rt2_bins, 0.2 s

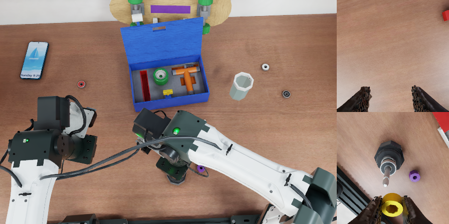R 168 -1 165, -1 0 -100, 83 -55 -1, 18. L 218 243 171, 24 -6 -97, -24 -97 0, 42. Camera 23 20 891, 37 0 -93, -3 -100 -1

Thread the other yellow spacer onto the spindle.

0 128 128 123 128 128 128 255 128 128 128 128 128 128 139
